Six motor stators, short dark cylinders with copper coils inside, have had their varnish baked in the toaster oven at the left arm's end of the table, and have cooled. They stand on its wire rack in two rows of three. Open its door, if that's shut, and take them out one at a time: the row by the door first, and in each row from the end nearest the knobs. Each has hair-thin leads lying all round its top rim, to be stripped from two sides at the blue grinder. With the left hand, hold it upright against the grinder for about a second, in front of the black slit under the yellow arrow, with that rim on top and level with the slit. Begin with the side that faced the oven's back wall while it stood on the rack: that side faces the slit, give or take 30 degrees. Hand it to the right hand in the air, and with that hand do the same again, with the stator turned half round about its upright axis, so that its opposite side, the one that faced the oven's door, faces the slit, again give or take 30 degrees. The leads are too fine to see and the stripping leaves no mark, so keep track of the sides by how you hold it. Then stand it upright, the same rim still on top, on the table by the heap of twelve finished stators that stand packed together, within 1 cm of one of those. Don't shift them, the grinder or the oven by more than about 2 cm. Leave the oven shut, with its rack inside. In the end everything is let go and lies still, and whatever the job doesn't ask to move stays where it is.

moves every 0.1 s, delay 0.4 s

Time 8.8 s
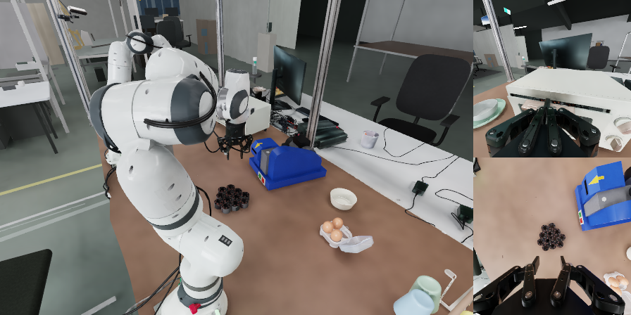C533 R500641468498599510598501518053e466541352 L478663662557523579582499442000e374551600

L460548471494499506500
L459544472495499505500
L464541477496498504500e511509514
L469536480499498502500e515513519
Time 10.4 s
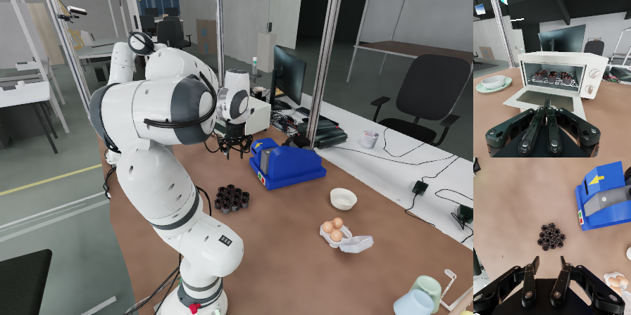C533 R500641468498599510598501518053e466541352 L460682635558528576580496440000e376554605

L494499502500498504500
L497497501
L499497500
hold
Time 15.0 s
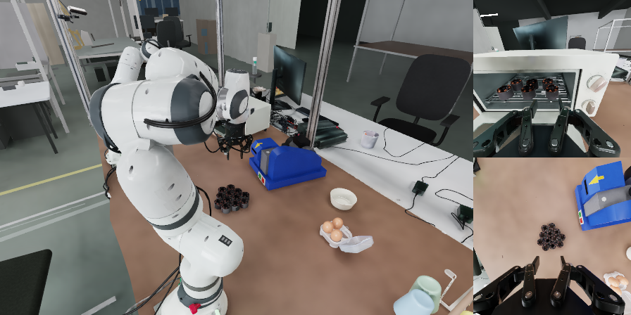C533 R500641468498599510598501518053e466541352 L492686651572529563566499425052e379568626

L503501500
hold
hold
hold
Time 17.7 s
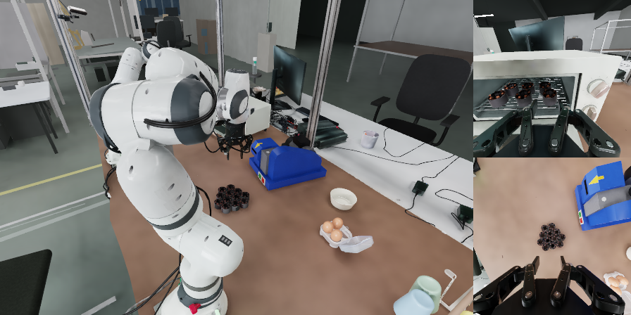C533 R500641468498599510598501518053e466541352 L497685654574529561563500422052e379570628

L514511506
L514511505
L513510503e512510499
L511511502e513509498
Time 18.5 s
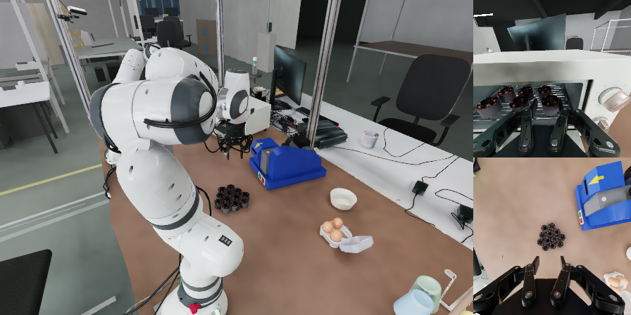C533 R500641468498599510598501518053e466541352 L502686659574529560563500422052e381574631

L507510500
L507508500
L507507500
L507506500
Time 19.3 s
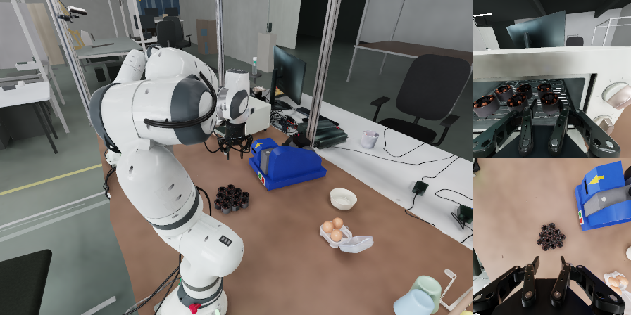C533 R500641468498599510598501518053e466541352 L503688659574529560563501422052e383575631

L499498502
L499497501
L499498500
L498498500
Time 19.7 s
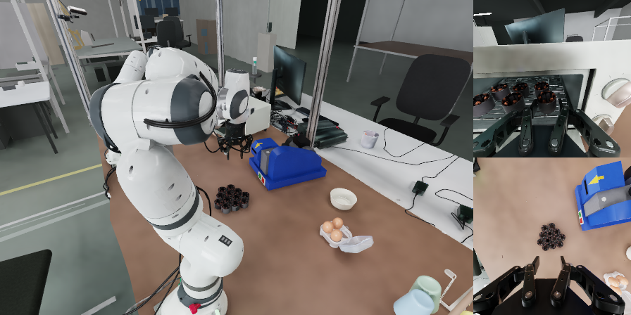C533 R500641468498599510598501518053e465541352 L505690659574530560563501422052e384577631

L498498500
L498498499
L498499499
L498499499
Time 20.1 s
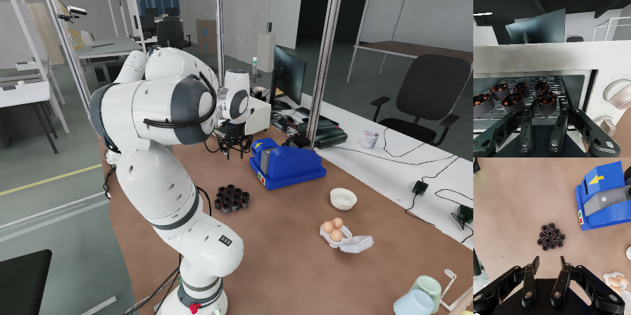C533 R500641468498599510598500518053e465541352 L505690659574529560563500422052e385577631

L498499499
L498499499
L498499499
L498499499
L498499499
L498499499
L499499499
hold
L499498500
L500498500
R502501503500496500500 L500498500500499500460
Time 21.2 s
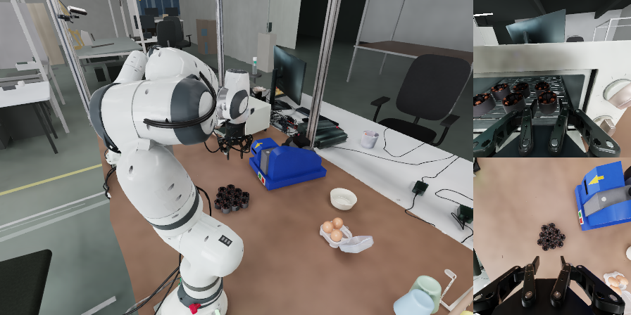C533 R500641468498599510598500518053e465541352 L504690659574529561563500423052e385577631

R504501507501493500500 L500498500500499500460
R508502514501486500500 L499499500499499500460
R511503521501480500500 L499499501499499500460
R513508526502475501500 L499499501499499500460
R515513530502473502500 L499499501500499501460
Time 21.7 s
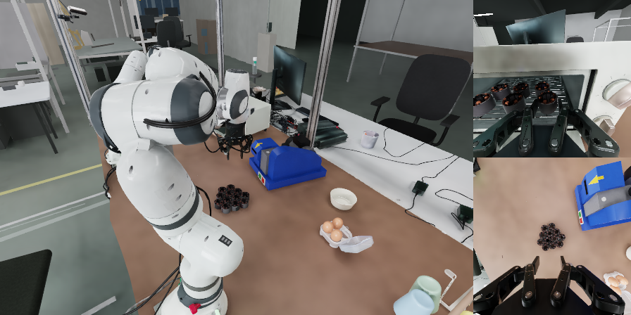C533 R500641468498599510598500518053e466541353 L504690659574529561563500423046e385577631

R515518531502471503500 L499493501
R514520532502471504500 L499487501
R512521532503471504505 L491485494
R511521532503471504505 L482485487
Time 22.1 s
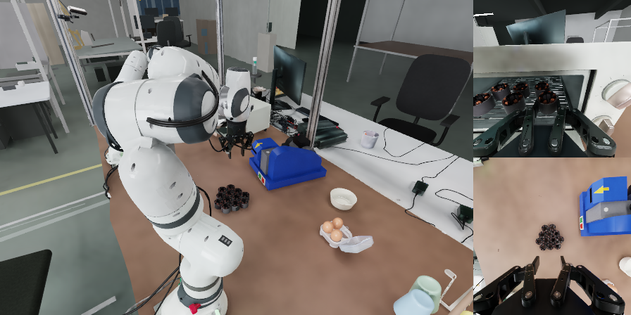C533 R501640470498599511595498532053e466541353 L504690659574529561563500423042e385577631

R509521531503471505506 L471488478
R507520531503471505500 L463490474
R506520532503471506500 L462490469
R505521532503471507500 L463490466500500500490
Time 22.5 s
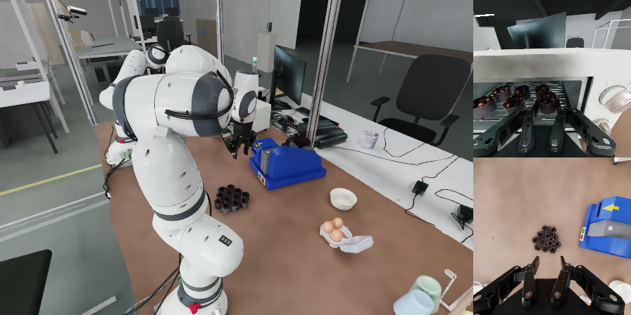C533 R506644476494599511581499559055e473541361 L504687658574529561564500423042e384575630

R505521532503472507509 L472490462
R504521531502472508509 L480489460501501499490
R503521530502472508509 L490490458
R503521530501472509500 L499491456501502499490
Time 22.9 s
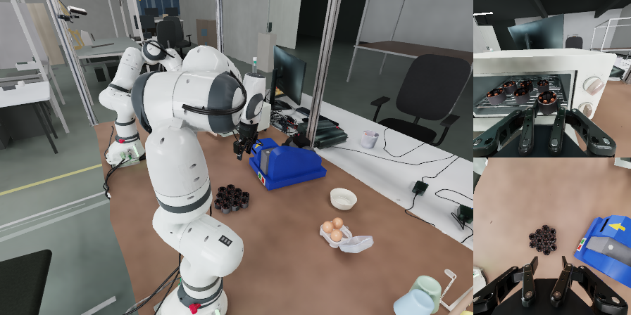C533 R510648481489599510561499579059e479542368 L495686649574530560563500422042e380568626

R504521530501472509500 L505492454
R505522530501472509500 L510493453501502499490e510502492
R506522529500472508500 L512493453501502499490e512504493
R508523529500472508500 L512494453502503499490
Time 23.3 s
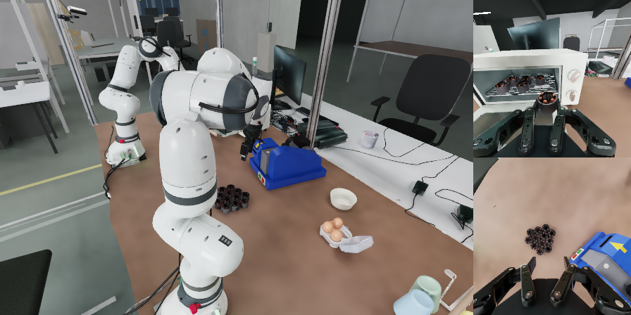C533 R513652487484598507537499593068e485544376 L488684637575531559562500421042e379564621

R509522527500473507500 L512498453502502500490
R510523526499474506500 L513500453502502501490
R509521522499478505500 L514502451502502502490
R507519520499482505500 L515503450501502502490
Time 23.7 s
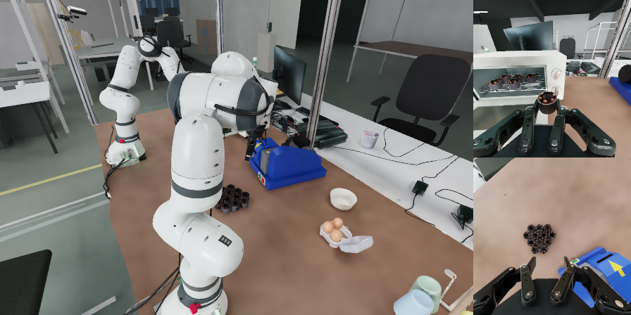C533 R514655493477597503510500599068e491548384 L489682622577530556560498420042e381563618

R504516516500488504500 L515503450501502502490
R502513511500492503500 L516504451501502501490
R500512508500494502500 L517504451e524522501
R499510505500495502500 L518504451501502502490e526524501
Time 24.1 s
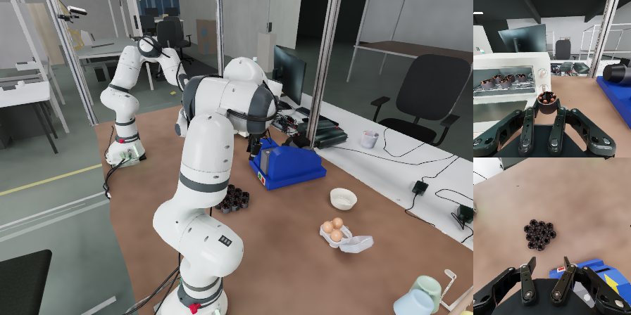C533 R517658497474596496487500599068e497552392 L490681608579529554557499418042e384563614

R499510504500496502500 L519505450
R500511504500497502500 L520506451500501502490
R500511504500497502500 L521506451500501502490
R500509504 L521506450
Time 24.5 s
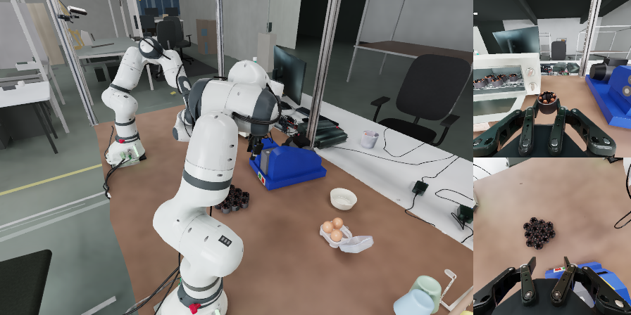C533 R518659500473596495482500598068e499555395 L491680594581528551554499416042e389565611

R500505503 L520506449500501503490
R500501502 L520505449
R500498500 L519505449500501503490
R500497499 L519506449
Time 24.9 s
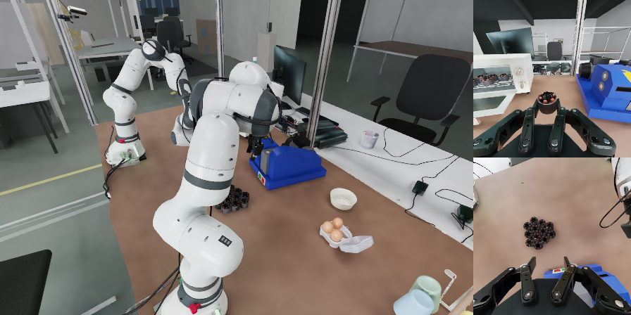C533 R518661500472596494479500598068e500556396 L493680579583527548551499414042e394568609

R499497498 L520507449500501503490
R499498498 L521507449501501503490
R499498497 L525508451501501503490
R500498497 L528509452501501503490
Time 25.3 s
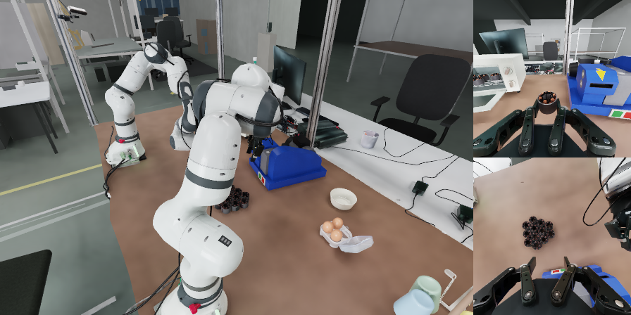C533 R518663501471595494478499598068e501557397 L496679565585527546548498412042e399572604

R500498497 L533511455501502503490
R500498497 L535513461501501504490e523529480
R500499498 L531514472501501504490e519525484
R500499498 L532514478501501504490
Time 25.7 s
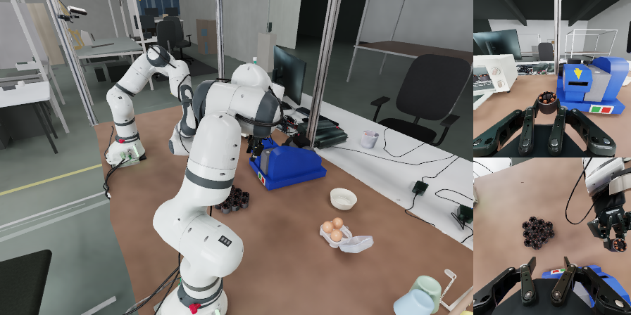C533 R518662501471595494478499598068e501557397 L499679552586527543545498411042e404575600

R500500498 L531514482500501504490
R499500498 L531513484500501504490
R499501498 L529513485501502504490
R500501498 L527513489501502503490
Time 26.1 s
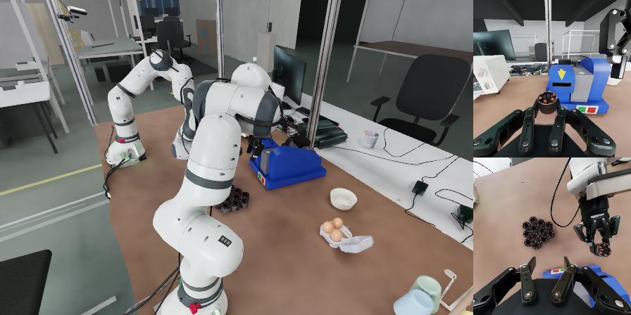C533 R518662501471595494478499598068e501557397 L505678540588526540542498409042e408580594

L524513492501502503490
L523513494501502503490
L523512494501502502490
L523511494501502502490
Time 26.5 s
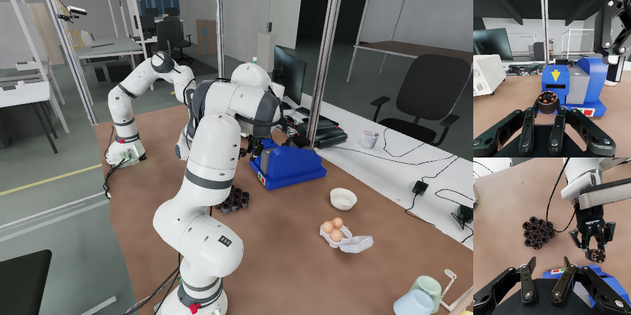C533 R518662501471595494478500598068e501557397 L511678537588528540542498409042e410583593

L522511494502502502490
L519512493502502502490
L517512492502502502490
L514512491501502502490
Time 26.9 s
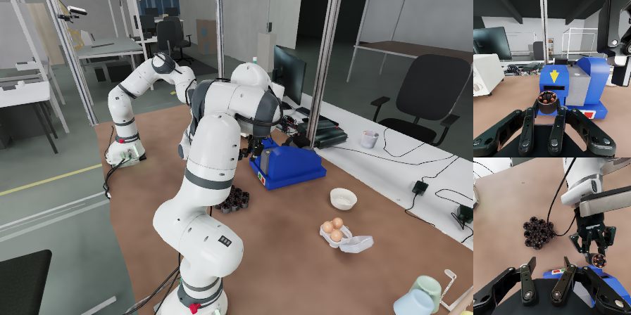C533 R517662501471595494478500598068e501557397 L514679537587528540542498409042e411584592

L514511491501502502490
L513511492501502502490
L513510493502502502490
L512510494
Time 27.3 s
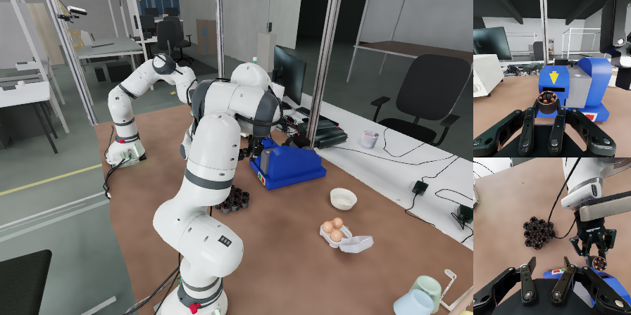C533 R518662501471595494478500598068e500557397 L515679538587528540542498409042e411585592

L509507496
L506504498
L502500499
L500497500
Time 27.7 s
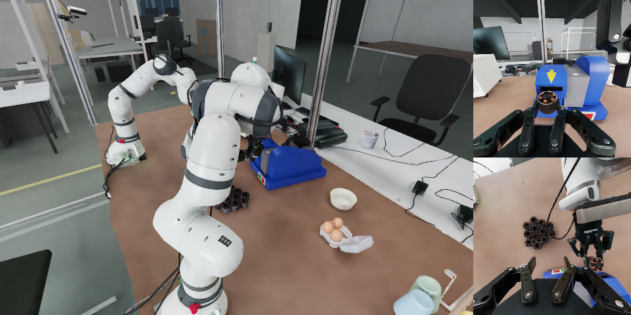C533 R518662501471595494478500598068e501557397 L517680536588529539541499409042e412586592

L499496501
L498496501
L498496501
L498496501
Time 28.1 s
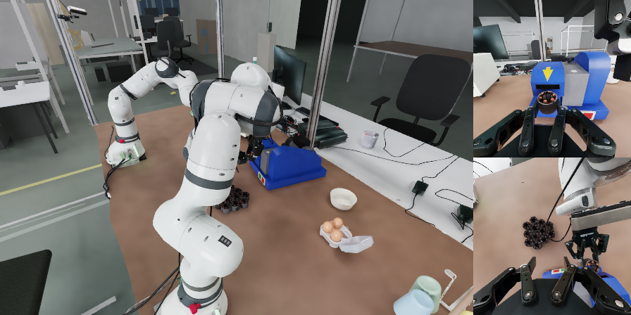C533 R518662501471595494478500598068e501557397 L519683536587529539541500409042e413589592

L498496501
L498496501
L498497501
L498497501
L497499501
L497500501
L497501501
L497501501
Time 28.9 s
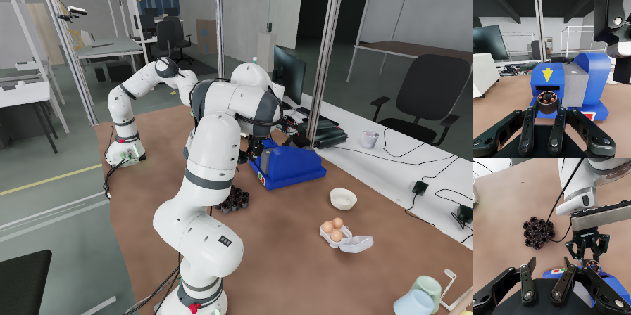C533 R518662501471595494478500598068e501557397 L520682536587529539541500409042e413589591

L498501502
L499500502
L500500502
L500500503
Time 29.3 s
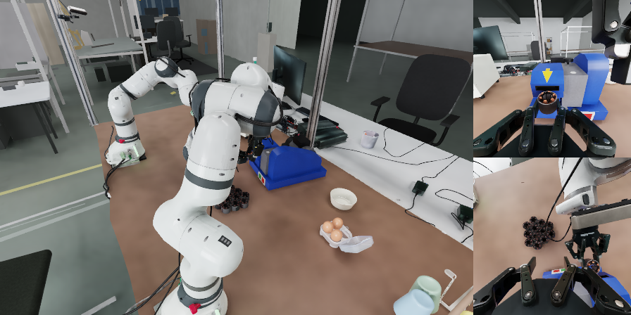C533 R518662501471595494478500598068e501557397 L519682535588529539540501408042e413588591

L502501505
L504502506
L506502506
L508502505
L508502502
L510501501
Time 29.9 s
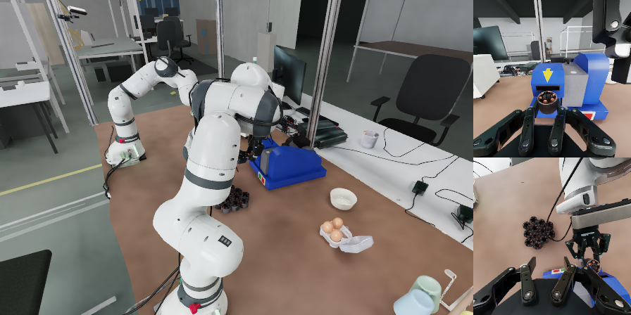C533 R518662501471595494478500598068e501557397 L519682536587529539540501409042e413588592

L513500500
L513500499
L512500499
L510501498
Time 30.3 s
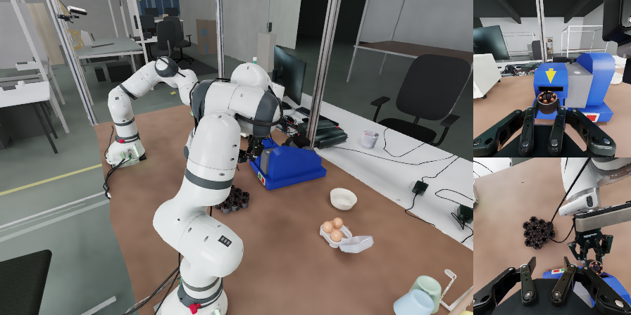C533 R518662501471595494478500598068e501557397 L520682538587529540541501409042e413588593

L510501498
L510501498
L510501498
L510501498
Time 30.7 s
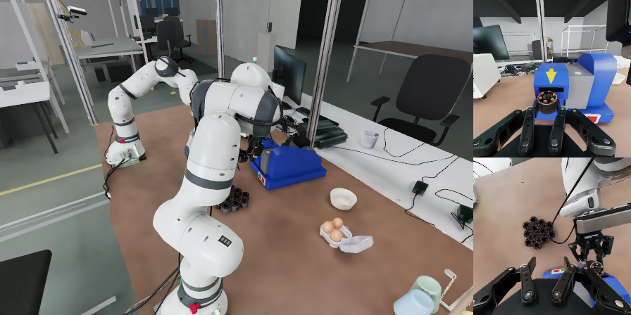C533 R518662501471595494478500598068e501557397 L520682538587529540541501409042e413588593

L510501498
L510501498
L510501498
L510501498
L510501498
L510501498
L510501498
L510501498
L502500495
L494499492
L483498486499502500490
L472497479499503500490
R495501509 L468494472499506499490
R490502517 L467491469500507499490
R483504529 L471488468500509498490
R480505539 L476487465500511498490
R480509545 L481487468499511497490
R482511544 L486490471499510498490
